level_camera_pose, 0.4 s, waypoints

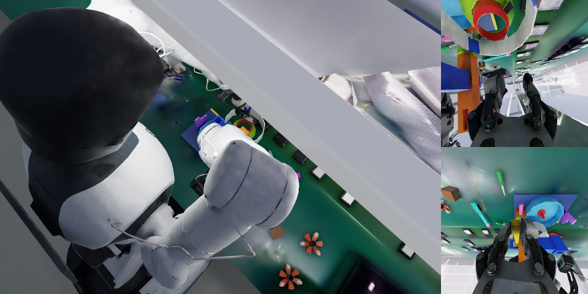R 12 936 272, 5 100 3, -70 1 71, 18. L 124 924 460, 52 80 -29, 68 -19 70, 34. Camera 1131, 0 94 35, 100 0 0
R503734318505600503430501571018 L531731365552580471568481570034

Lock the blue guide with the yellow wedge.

R505734320506600503430502571000
